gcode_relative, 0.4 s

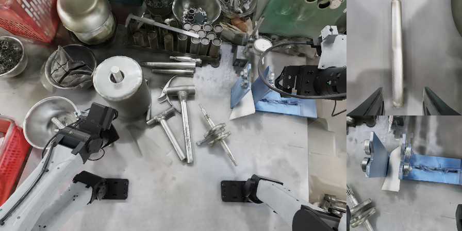R 274 -303 306, 46 2 -89, 1 -100 -2, 98. L 183 253 64, 27 19 -94, 51 -86 -3, 38. Camera 53 -2 730, 30 2 -95, 2 -100 -1

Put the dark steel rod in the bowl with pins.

T2 G91 G1 X8.6 Y9.0 Z-25.7 A-0.9 B-0.1 C3.0 S37.9
